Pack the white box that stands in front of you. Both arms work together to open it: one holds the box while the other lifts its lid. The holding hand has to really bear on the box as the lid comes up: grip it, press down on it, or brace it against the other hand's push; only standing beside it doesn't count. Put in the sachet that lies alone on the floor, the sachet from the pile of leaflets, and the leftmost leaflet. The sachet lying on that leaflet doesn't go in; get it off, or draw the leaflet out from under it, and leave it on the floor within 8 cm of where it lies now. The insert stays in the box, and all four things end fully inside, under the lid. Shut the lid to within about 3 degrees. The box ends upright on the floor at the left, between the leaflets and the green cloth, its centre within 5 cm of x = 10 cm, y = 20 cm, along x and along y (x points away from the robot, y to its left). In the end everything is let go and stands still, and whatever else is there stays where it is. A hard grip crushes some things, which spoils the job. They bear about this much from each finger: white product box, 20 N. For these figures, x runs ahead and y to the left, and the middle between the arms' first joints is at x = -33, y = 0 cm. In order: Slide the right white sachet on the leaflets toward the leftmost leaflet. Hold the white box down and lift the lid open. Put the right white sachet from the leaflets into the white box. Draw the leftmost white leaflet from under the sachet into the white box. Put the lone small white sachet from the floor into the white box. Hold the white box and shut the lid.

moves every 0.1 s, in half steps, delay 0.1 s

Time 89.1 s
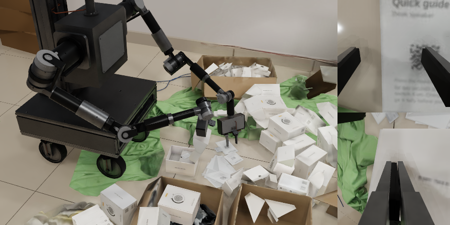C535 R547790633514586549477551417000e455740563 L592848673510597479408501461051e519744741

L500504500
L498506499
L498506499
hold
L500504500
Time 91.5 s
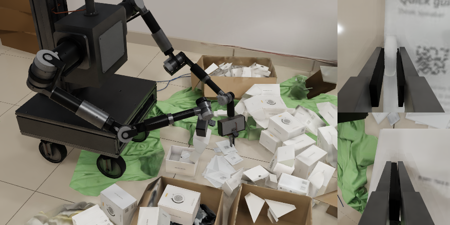C535 R547790633514586549477551417000e455740563 L593850673510597479408501461009e519743740

L500500500500500500492
L494474498
L489450495
L484432495
L478418493
L474422492497494501492
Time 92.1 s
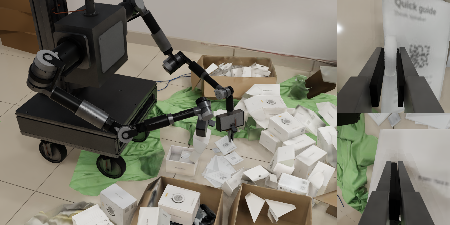C535 R547790633514586549477551417000e455740563 L589839671509597479408501461009e518746746

L468428494495488504492
L466434494493482507492
L466440494489476509492
L460444495487474508492
L456448497487474508492
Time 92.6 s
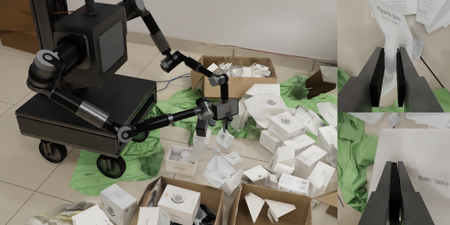C535 R547790633514586549477551417000e455740563 L578819669507596473417491445008e513750755

L453450498489476509492
L452452500489474509492
L472474498492486504492
L493496500
hold
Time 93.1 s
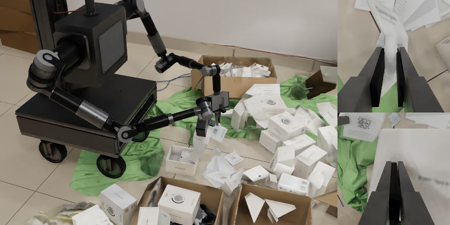C535 R547790633514586549477551417000e455740563 L569810669506594467428481433008e506755759

hold
hold
hold
L492502497500498500492e494504501
L471506493499492502492e479514503
L442510486495486504492e458526509
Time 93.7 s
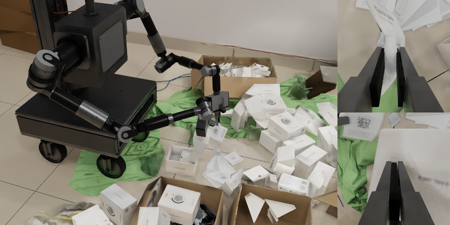C535 R547790633514586549477551417000e455740563 L568810669507594467430481431008e502756760

L418512482491480506492e440534515
L400510482489474509492e424538517
L390502482488470511492e413538519
L387492483485468512492e407536520
L391484488483468515492e408530523
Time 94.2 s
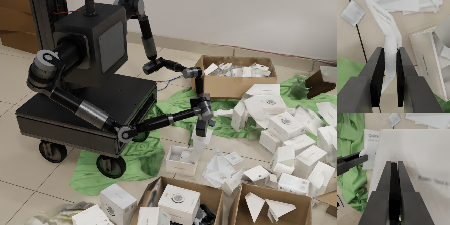C535 R547790633514586549477551417000e455740563 L545811665510591460450470419008e487764764

L402480493483468515492e414522522
L420476495487472513492e424516517
L438480500490480512492e442510512
L464486500493488507492e465504510
L486496500e487502506
